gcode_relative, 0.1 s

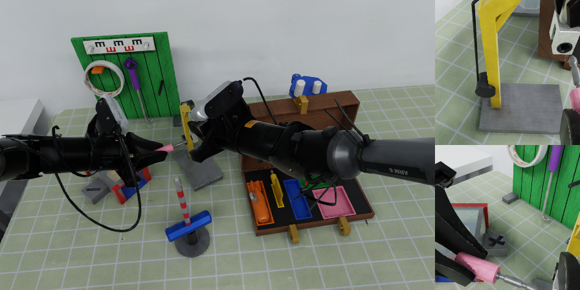R 442 90 170, 61 71 -35, 76 -65 1, 13. L 401 166 139, 39 -77 -50, -89 -45 0, 13. Camera 18 34 588, 66 3 -75, -1 -100 -5

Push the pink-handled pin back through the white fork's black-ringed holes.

T1 G91 G1 X0.0 Y0.0 Z0.0 A0.0 B0.0 C0.0 S0.0
T2 G91 G1 X0.0 Y0.0 Z0.0 A0.0 B0.0 C0.0 S0.0
